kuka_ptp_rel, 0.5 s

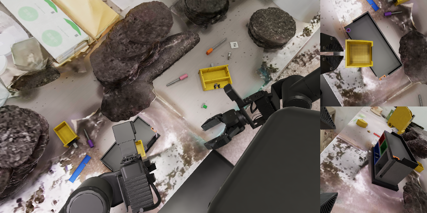R joints -4 -73 79 -107 -76 -19 21, 185 -146 97, 32 82 -47, 44 -57 -69, 107. L joints -55 49 -80 -135 135 37 85, 259 73 230, 19 -11 -97, -48 -88 1, 8. Camera 178 68 946, 22 -23 -95, -72 -69 0

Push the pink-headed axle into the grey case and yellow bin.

R: GRIP(107.7)
L: PTP_REL {A1 -9.07, A2 -12.01, A3 -17.31, A4 -3.53, A5 -1.99, A6 -27.28, A7 4.83}
L: GRIP(0.0)
